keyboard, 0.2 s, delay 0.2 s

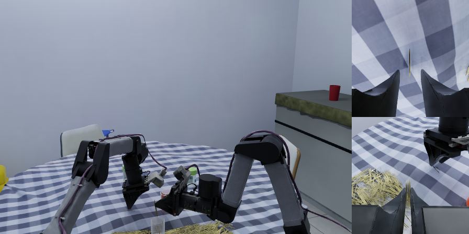R -60 573 1101, -92 -4 39, 39 1 92, 6. L -174 645 1235, 19 98 -2, 4 -3 -100, 30. Camera 676, 0 23 97, 100 0 0

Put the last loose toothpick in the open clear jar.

R> f4 x6 L> d1 f5
